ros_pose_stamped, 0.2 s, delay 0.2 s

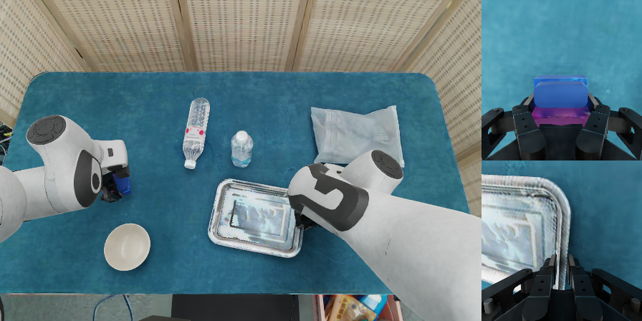R 384 -141 39, -21 28 -94, -3 -96 -28, 13. L 433 389 53, -1 -1 -100, -92 -38 1, 58. Camera 226 14 867, 36 4 -93, 11 -99 0
right_pose: {position: {x: 0.3839, y: -0.1407, z: 0.0395}, orientation: {x: -0.984, y: 0.002, z: 0.108, w: 0.142}}
right_gripper: {position: 0.0133}
left_pose: {position: {x: 0.4332, y: 0.3892, z: 0.0532}, orientation: {x: 0.831, y: -0.557, z: -0.004, w: 0.006}}
left_gripper: {position: 0.0577}

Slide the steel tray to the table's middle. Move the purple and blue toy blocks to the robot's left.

right_pose: {position: {x: 0.4279, y: -0.0916, z: 0.0351}, orientation: {x: -0.981, y: -0.065, z: 0.120, w: 0.140}}
right_gripper: {position: 0.0000}
left_pose: {position: {x: 0.4389, y: 0.4001, z: 0.0182}, orientation: {x: 0.829, y: -0.559, z: 0.000, w: -0.001}}
left_gripper: {position: 0.0177}
